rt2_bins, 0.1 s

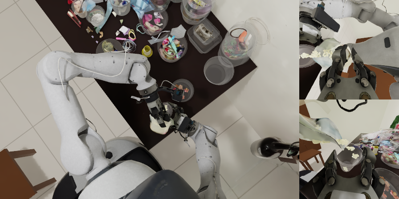R 322 192 159, -30 92 24, 95 31 2, 74. L 273 144 292, -24 -88 -40, -45 -27 85, 10. Camera 198 145 1459, 8 9 -99, 76 -65 0

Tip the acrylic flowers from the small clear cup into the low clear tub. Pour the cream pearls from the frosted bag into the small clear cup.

0 128 128 128 128 128 128 184 132 130 129 124 135 133 255
